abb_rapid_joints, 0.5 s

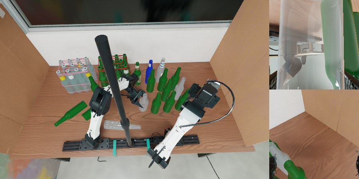R joints -45 43 73 -53 -2 0, 168 -410 405, 67 -64 -38, -69 -72 0, 91. L joints -37 122 97 -66 56 -85, 245 -99 146, -49 -66 -57, 77 -63 7, 65. Camera -200 -23 1008, 55 -1 -84, -4 -100 -1
T_ROB_R: MoveAbsJ [-44.5,43.1,72.7,-52.8,-2.1,0.4], vmax, fine, tool0;
T_ROB_R: g_MoveTo 91.3;
T_ROB_L: MoveAbsJ [-36.9,121.9,97.4,-65.8,55.9,-85.1], vmax, fine, tool0;
T_ROB_L: g_MoveTo 65.1;

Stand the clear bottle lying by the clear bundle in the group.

T_ROB_R: g_MoveTo 90.8;
T_ROB_L: MoveAbsJ [-36.8,124.0,95.6,-66.4,58.2,-84.7], vmax, fine, tool0;
T_ROB_L: g_MoveTo 24.0;
